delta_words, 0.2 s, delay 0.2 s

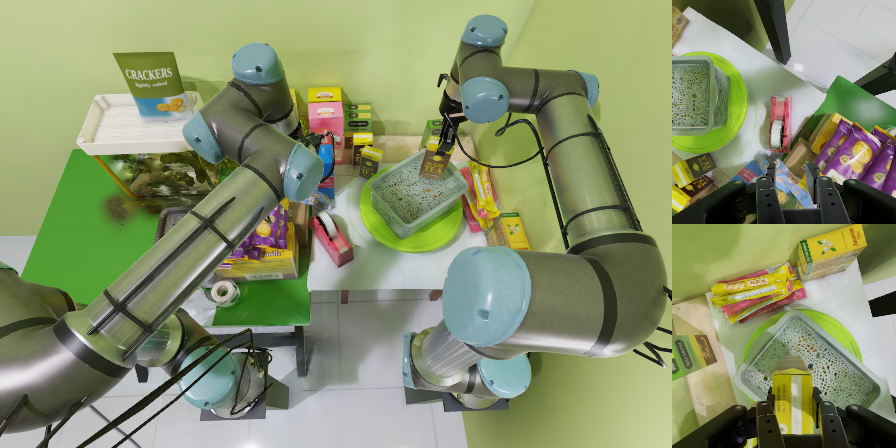R 268 709 615, 0 100 0, -24 0 -97, 37. L -87 670 494, 12 99 4, -81 12 -57, 35. Camera 1013, 0 88 48, 100 1 0

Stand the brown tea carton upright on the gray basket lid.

R down 23 away 1 tipaway 0 close 19 L right 0 open 1
